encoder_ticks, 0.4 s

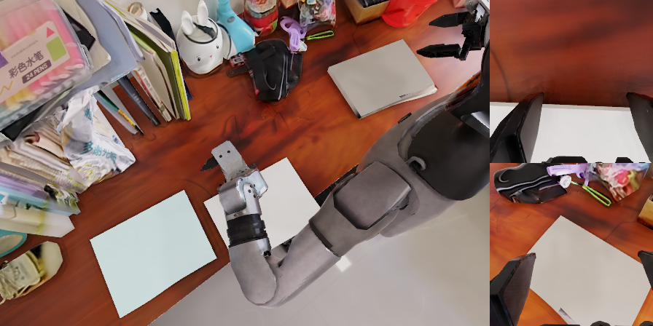R joints 14 -38 -64 -50 8 78 86, 170 -269 183, 72 34 -61, 41 -91 -2, 81. L joints 3 66 0 -25 -100 62 41, 194 231 17, 35 -4 -94, -10 -100 0, 66. Camera 34 315 701, 25 -18 -95, -59 -81 0
2211,1613,1317,1484,2145,2933,3024,81,2086,2802,2049,1764,916,2754,2516,66

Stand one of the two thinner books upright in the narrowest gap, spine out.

2211,1613,1317,1484,2145,2933,3024,81,2399,2657,2375,1563,926,2696,2437,66
